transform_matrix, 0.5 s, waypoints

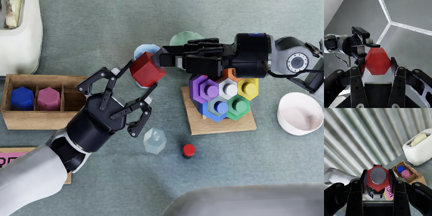R 408 53 328, 16 97 -20, 81 -25 -53, 40. L 396 95 289, 36 -64 68, 53 74 42, 54. Camera -24 178 845, 53 -17 -83, -11 -99 13
right matrix: 0.561 0.812 0.164 0.408 0.073 -0.245 0.967 0.053 0.825 -0.530 -0.197 0.328; gripper: 0.040
left matrix: 0.772 0.526 0.357 0.396 -0.208 0.739 -0.641 0.095 -0.601 0.421 0.680 0.289; gripper: 0.054

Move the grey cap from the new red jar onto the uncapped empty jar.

right matrix: 0.563 0.810 0.164 0.409 0.074 -0.247 0.966 0.049 0.823 -0.532 -0.199 0.332; gripper: 0.000
left matrix: 0.771 0.526 0.358 0.396 -0.207 0.739 -0.642 0.095 -0.602 0.421 0.679 0.289; gripper: 0.012
